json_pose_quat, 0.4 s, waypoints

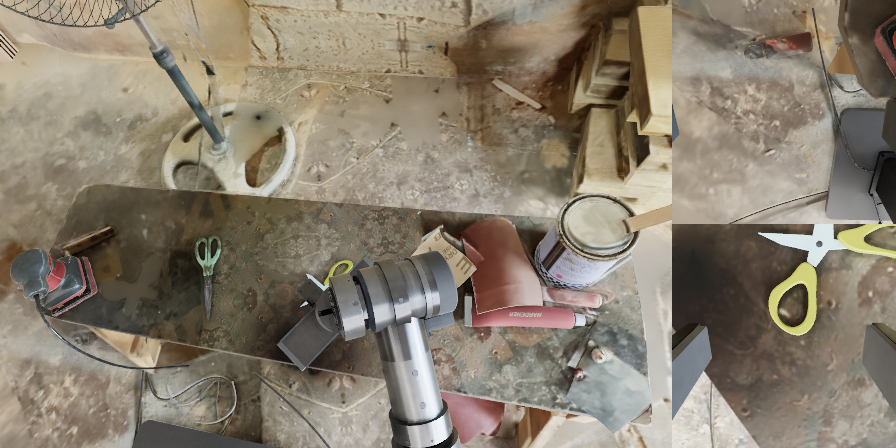R 467 -302 94, 20 28 -94, 82 -57 0, 60. L 454 432 155, -1 1 -100, 4 -100 -1, 80. Camera 315 -461 727, 43 24 -87, 18 -97 -18
{"right": {"position": [0.467, -0.302, 0.094], "rotation": [0.082, -0.873, -0.455, -0.155], "gripper": 0.060}, "left": {"position": [0.454, 0.432, 0.155], "rotation": [0.005, -1.000, -0.018, 0.003], "gripper": 0.080}}

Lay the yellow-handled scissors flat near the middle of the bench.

{"right": {"position": [0.466, -0.306, 0.102], "rotation": [0.082, -0.874, -0.452, -0.159], "gripper": 0.059}, "left": {"position": [0.454, 0.431, 0.155], "rotation": [0.004, -1.000, -0.017, 0.003]}}
